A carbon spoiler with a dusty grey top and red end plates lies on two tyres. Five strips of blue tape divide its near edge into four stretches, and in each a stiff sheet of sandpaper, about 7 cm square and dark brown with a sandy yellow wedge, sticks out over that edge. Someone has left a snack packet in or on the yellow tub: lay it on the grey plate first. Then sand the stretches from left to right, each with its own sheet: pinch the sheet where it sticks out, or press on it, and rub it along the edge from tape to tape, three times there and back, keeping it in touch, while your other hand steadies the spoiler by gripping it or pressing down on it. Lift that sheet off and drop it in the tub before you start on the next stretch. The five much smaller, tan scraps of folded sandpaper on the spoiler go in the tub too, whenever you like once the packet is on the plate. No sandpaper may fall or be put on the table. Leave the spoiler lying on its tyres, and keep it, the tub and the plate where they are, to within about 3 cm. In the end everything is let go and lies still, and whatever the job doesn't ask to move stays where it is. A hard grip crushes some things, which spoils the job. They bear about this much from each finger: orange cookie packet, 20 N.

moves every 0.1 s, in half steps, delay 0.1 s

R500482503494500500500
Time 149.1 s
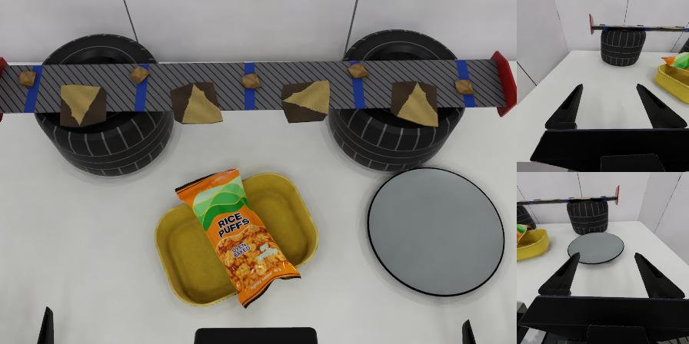C565 R584688281498504600600504502097 L414689286499507600600495501096

R501466504492502500500
R500430520480500500500
R500406531472500500500
R493394555466498500500
R488400572466496500500
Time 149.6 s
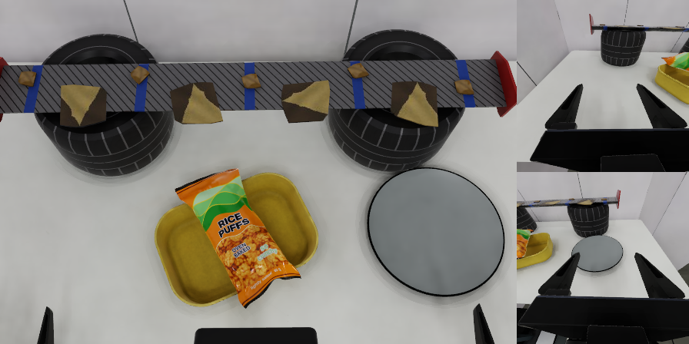C565 R584673285497519598600504503097 L414689286499507600600495501096

R471420589465492502500
R445436598466482503500
R414460598470472502500
R410476594473478502500
R393496580475476497500
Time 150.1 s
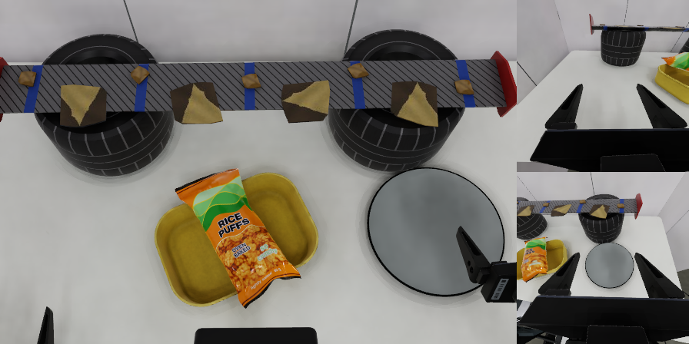C565 R572656307485544588599507513097 L414689286499507600600495501096

R386504573477478494500
R377516556479478493500
R374524544482480493500
R370532529484480493500
R370538520486480492500
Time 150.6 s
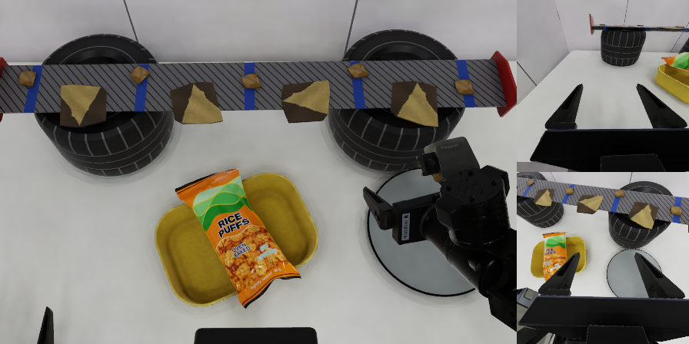C565 R543659322472560575595507530097 L414689286499507600600495501096

R371544505487480490500
R373548495490482490500
R374552482490482490500
R375554472491484489500
R385554465494484489500
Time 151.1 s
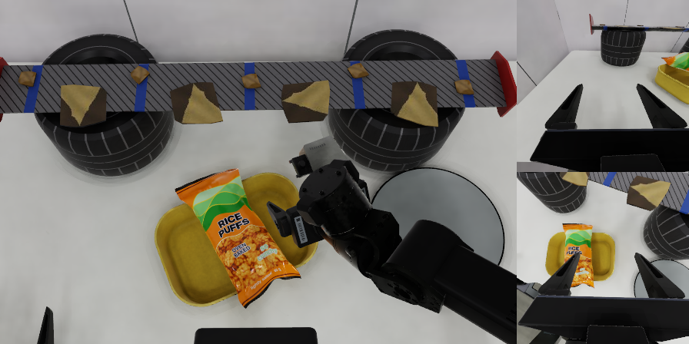C565 R512670321466569564590504544097 L414689286499507600600495501096

R394552460496484490500
R425538468497490494500
R449526475499494496500
R477512489
R493500496
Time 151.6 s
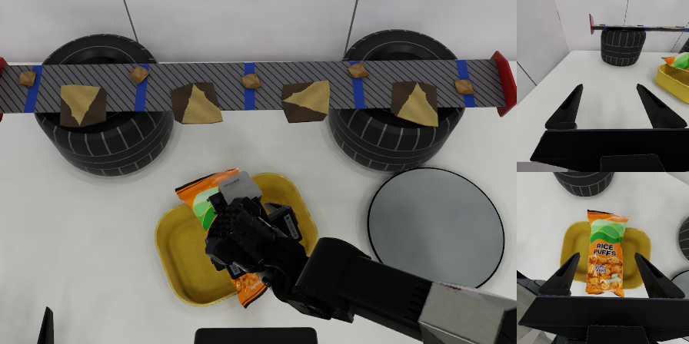C565 R492680314465573558585500552097 L414689286499507600600495501096

hold
R503496500
R503498500
hold
hold
hold
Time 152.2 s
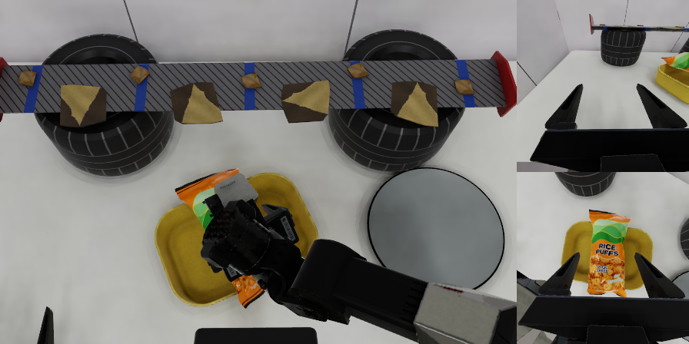C565 R492680314465573558585500552097 L414689286499507600600495501096

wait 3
R499508507
R497516511500504500500
R494534517500506500500
R494550520499508499500
R499562516497506497500
R500562511
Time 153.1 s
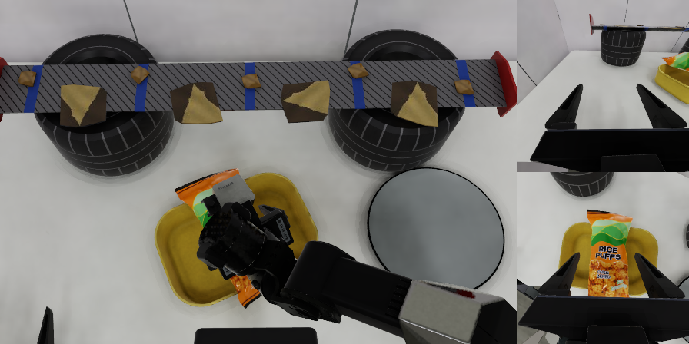C565 R490686316466573560587500549097 L414689286499507600600495501096

R501556507
R501554507
R503542506
R504530504
R501514504500502500495
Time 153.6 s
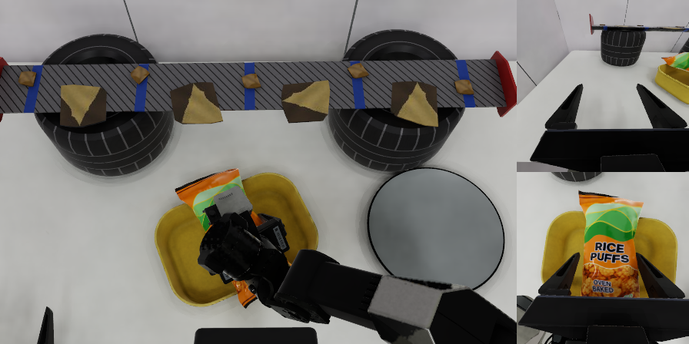C565 R490697317467573560587500549097 L414689286499507600600495501096

R501506504500502500495
R501504504500500500491
R501504504500500500491
R503504503500500500491
R501502504500500500491
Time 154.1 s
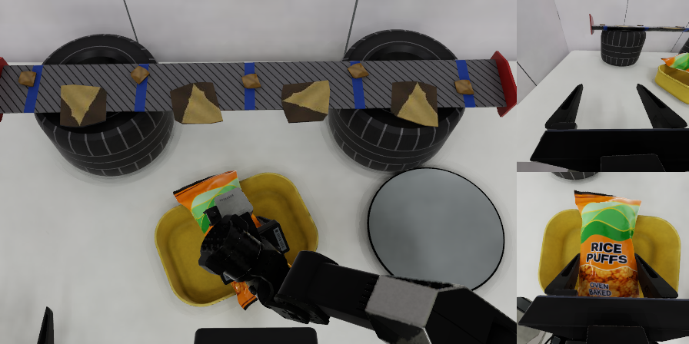C565 R490698317467573560588500548086 L414689286499507600600495501096

R503502503499500499491
R503502503499500499491
R501502501500500500495
R500502500500500500495
R500502500500500500495
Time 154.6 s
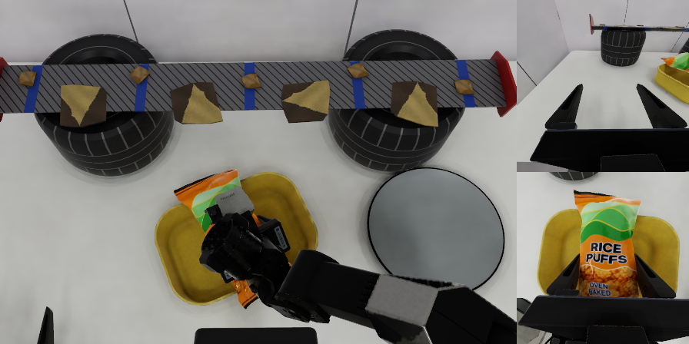C565 R490698318467573560588500548083 L414689286499507600600495501096

R500502500500500500506
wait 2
R504490499
R510480499
R535466496500502500500
R558454495
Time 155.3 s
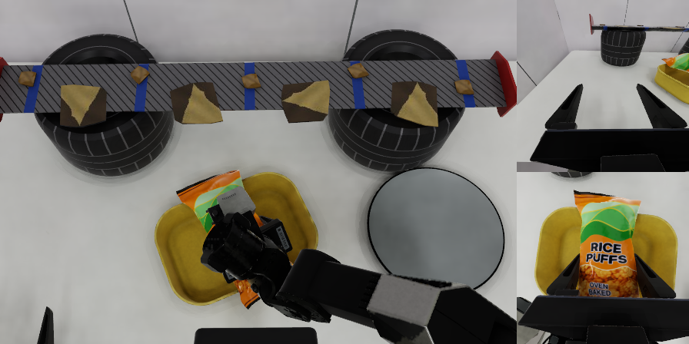C565 R491698317468574560588499548083 L414689286499507600600495501096

R586456490503506503500
R607472488503510503500
R616486488500510503500
R617488490500510503500
R617490492501512501500
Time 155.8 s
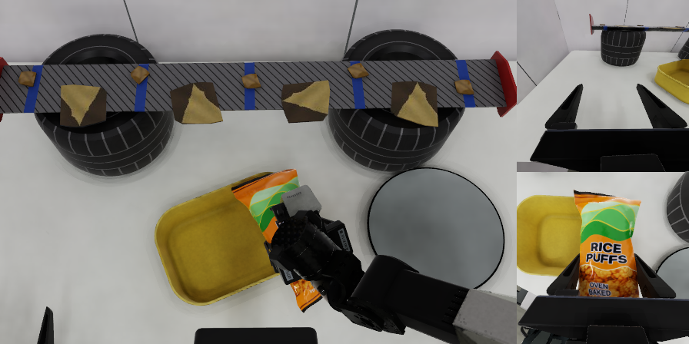C565 R516693315472574561591499543083 L414689286499507600600495501096

R617494492503512503500
R616496497503512503500
R619498499501512504500
R619498505501512504500
R620498509503514503500
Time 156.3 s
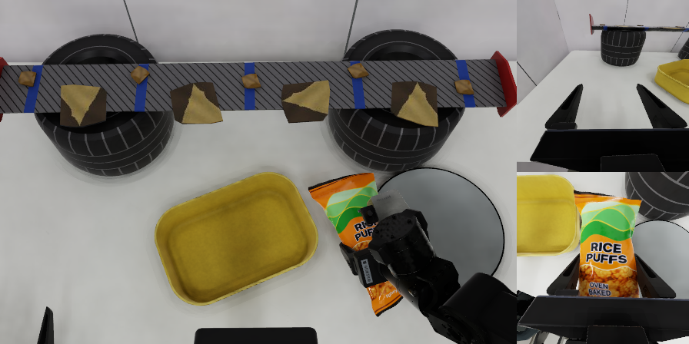C565 R544693314477575563593499536083 L414689286499507600600495501096

R613506514503512503500
R608514516503510503500
R585532517504510501500
R561546515503508500500
R528550506
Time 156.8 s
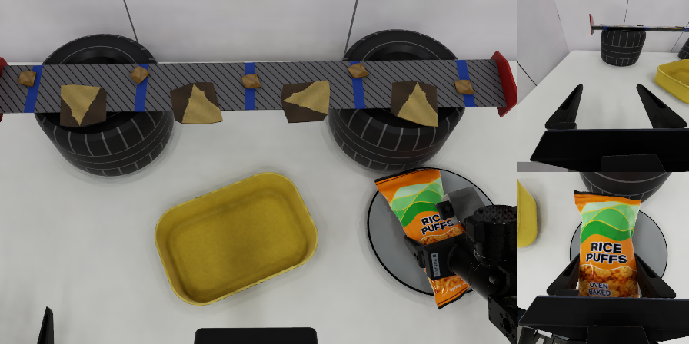C565 R568698318480573566595499530083 L414689286499507600600495501096

R513548501
R501534501
R500524500
R499514501
R497510500
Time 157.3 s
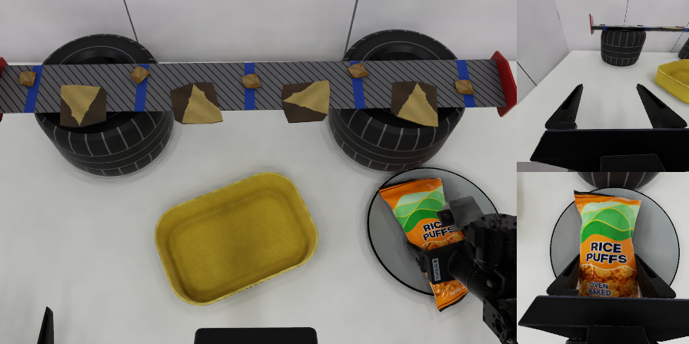C565 R571707319481573566596499529083 L414689286499507600600495501096

R499508496499500501515
R499508496496500501515
R500506494497500500509
hold
hold
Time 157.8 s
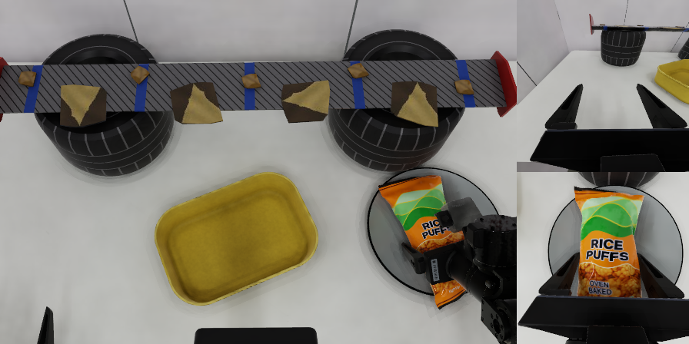C565 R571708318480573566596499529096 L414689286499507600600495501096

hold
R499482499 L500484500497500500460
R500466500 L500466503494500500460
R500424511504506501495 L501430510486500500461
R502394518507510501495 L502406518477500500479
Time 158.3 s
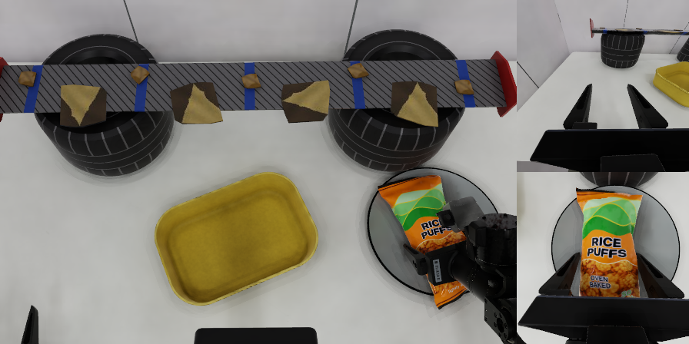C565 R571705318481575564596500528096 L414684286499508600600495501057

R502374538513512501491 L499388538473498499492
R505374552511514503491 L497390554467498499500
R509382571511516503491 L493402575466494497500
R512392582510518501491 L491410592466492495500
R513406595508518500491 L491432612466488492500
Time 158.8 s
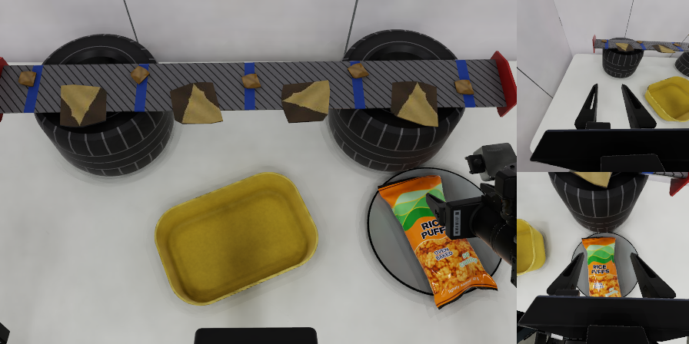C565 R573677329488570571599500516081 L413656295497527596600494505043

R516412603508518500491 L485446623466482492500
R519436606508518500491 L491474634466482495500
R518454605508516500491 L491490643470480496500
R513478581504512501491 L498516647470480496500
R509490557503508500491 L499530646472480497500
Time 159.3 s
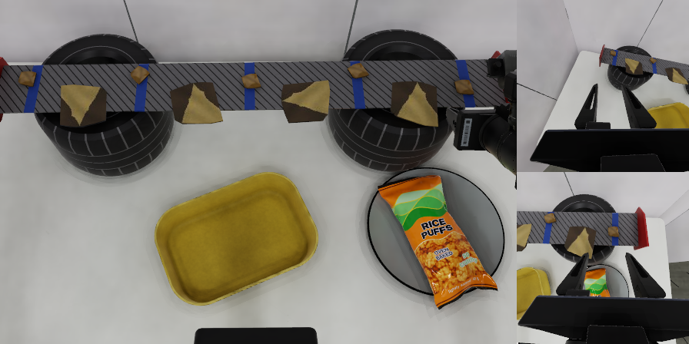C565 R577661353499565576600500502064 L409643323483547586597490524043

R504496527501504499491 L505550643473482502500
R501494510503502500491 L508562640475480503500
R501496501501500501492 L512576627477482503500
R503496500500500500495 L515580619480484503500
R503496500 L512568585483488503500
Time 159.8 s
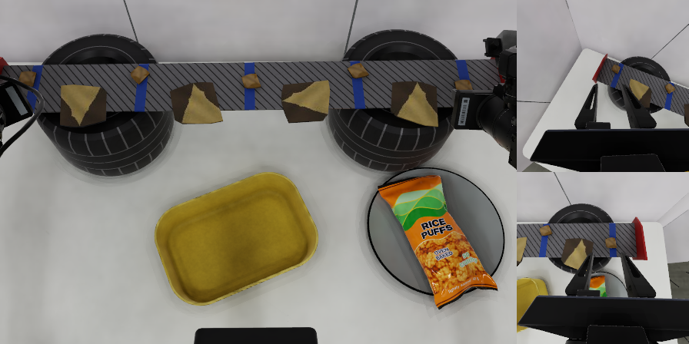C565 R578661358501565576600500499049 L410651353468560574590495543043

R500494500 L509552559489492503500
L504530530493496501500
L503512511
L503504503
hold
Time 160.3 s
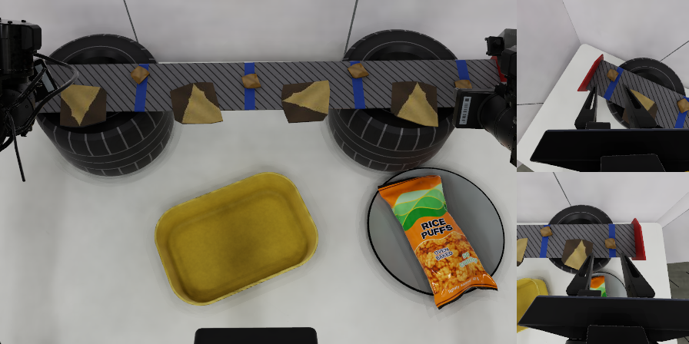C565 R578660358501564576600500499048 L411660363464564568588500547043

hold
R503510511 L499508510
R504518524 L494518520
R509536542500502500500 L489540537500502500500
R510552555 L483560548
R509560542497502500500 L483570540
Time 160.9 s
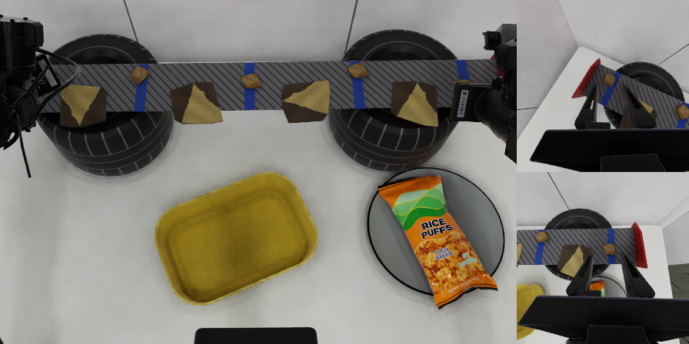C565 R579663363501563577600500498048 L410663368465563570588498547043

R507560527 L487568527496502501500
R504544513 L493550513
R503526506 L494534503
R501516499500502500460 L497518500497500500460
R503514497497500500460 L497514497494500500460
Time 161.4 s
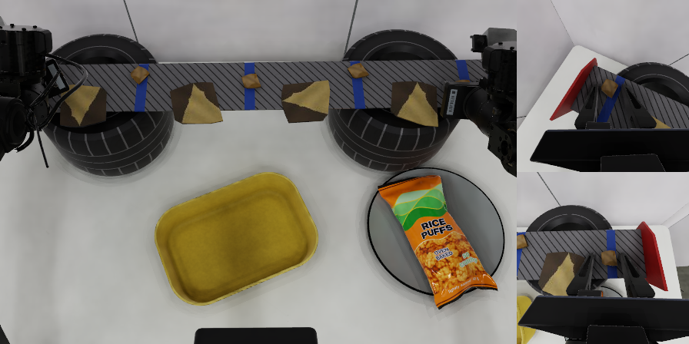C565 R579672369502563578600500497040 L409672373465562570589498546036

R500514497497500500469 L500514497496500499472
R500514497496500501477 L500514497496500499472
R500514497494500500477 L500514497494502500472
R499514496494500500477 L500514497
R499512496 L500514497
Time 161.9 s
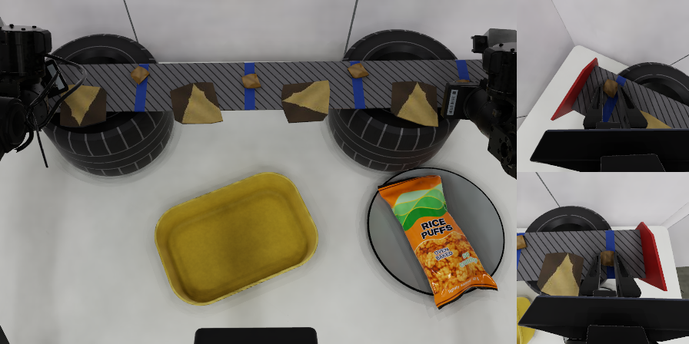C565 R580672369502562578600500497024 L408672373465562570589498546028

R500512497 L500514497
R500512497 L500512497
R500510497 L500512497
R500510497 L499512499
R500510497 L501512499
R500510497 L501512499
R500510497 L499512499
R497500492 L504496490
R496492487 L510480482
R491482480 L531460452497508500490
R489474477500498500490 L552442428500516500490
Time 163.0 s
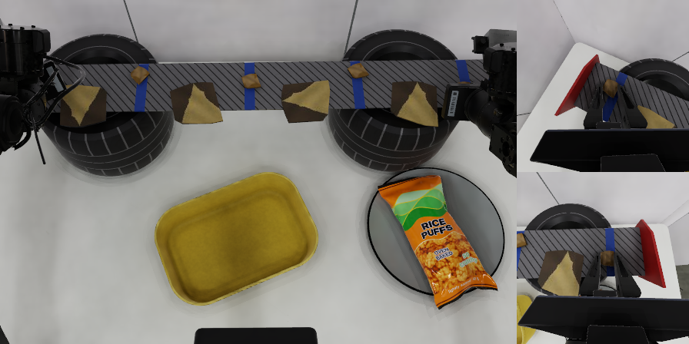C565 R580672367503564577600500497024 L409672371465565567589501545027

R473462468503494500490 L574448402500528497490
R464452462504492499490 L584454392504536496490
R453454456506490500490 L589474388503540497490
R450456456507490501490 L594486393504542496490
R443466452507488501490 L603500405504542496490
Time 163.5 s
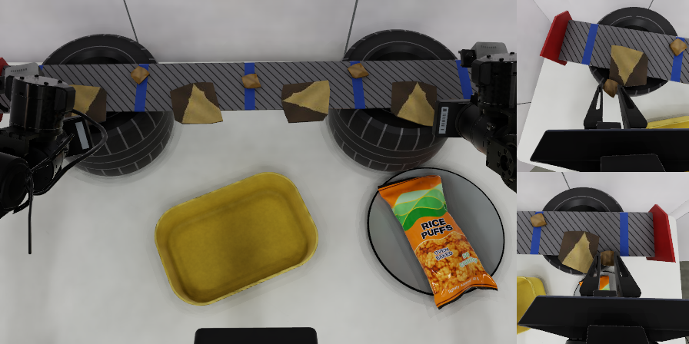C565 R572670358498569573600500502024 L428671347485572568598501520027

R438474449506486500490 L608512413501542496490
R433484451504484501490 L614524427500542497490
R430488457504484501490 L618534437500542497490
R429494461504486501490 L620546444499542499490
R428494462504484501490 L619554448497542500490
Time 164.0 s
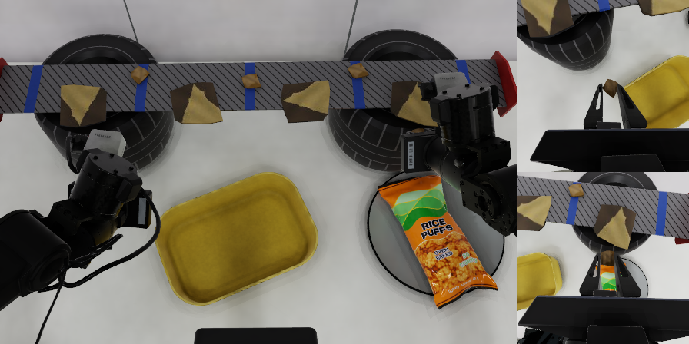C565 R557671345490572569599500514024 L455680327511575566599501484027

R425498468504484501490 L606568453494540500490
R423500472506486503490 L596580457494540500490
R421506475506484503490 L569580467497534503490
R421506478506484503490 L548574474499526501490
R419510482503484503490 L525548486500516500490
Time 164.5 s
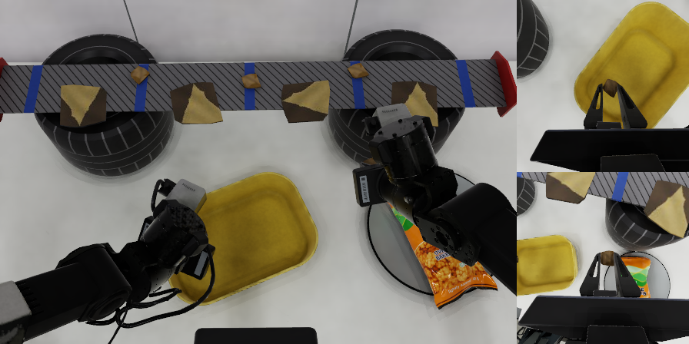C565 R540676336483574565597500526024 L477699317529579554588499453027

R419512485503484503490 L514526494500510500490
R419514488503484503490 L511502503503504497515
R419516488503484503490 L509486506506502497515
R421518489504486504490 L506466503507500496512
R421518489504486504490 L504450501507500496500
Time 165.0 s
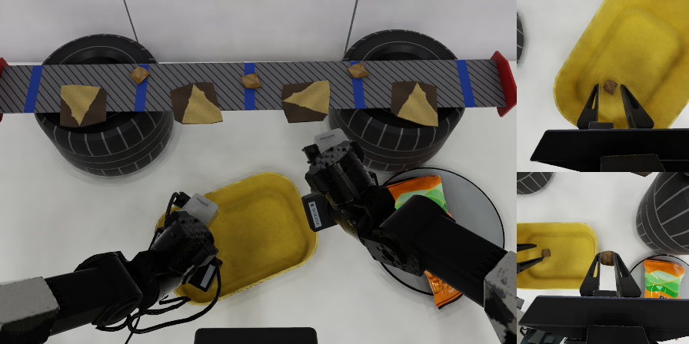C565 R522685330476577559592499539024 L479706314531581550585500448040

R429524489504484504490 L497412508510496493500
R435530489503486503490 L489380514511494491500
R442530490503486503490 L476364535515490487507
R446530492503486503490 L465364555517486486507
R458528495503488506490 L452378577517484489500
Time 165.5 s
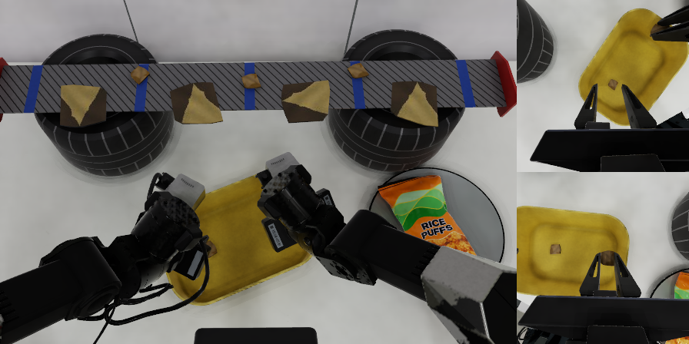C565 R508697326471579554587499549024 L475687317530579553587500451045

R462526496503490506490 L448390589518486490500
R470514499504492504490 L443404601518484490500
R475506500506494506490 L438416605517482491500
R480496503506496506490 L438434613514482494500
R483492503504496507490 L441446619514484494500
